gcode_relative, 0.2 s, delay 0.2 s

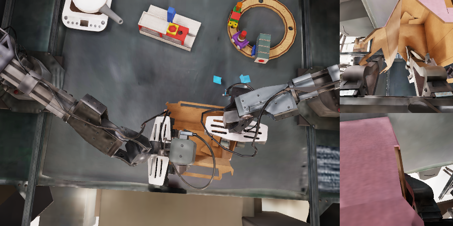R -174 -152 120, -25 -9 -96, -15 -98 13, 2. L -214 -28 206, -4 -71 -70, 100 -5 0, 49. Camera -259 20 928, 20 0 -98, 6 -100 1

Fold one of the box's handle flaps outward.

T1 G91 G1 X0.6 Y-1.5 Z6.6 A0.4 B0.0 C0.0 S11.9
T2 G91 G1 X19.6 Y-0.8 Z1.0 A0.1 B-0.1 C0.1 S49.8
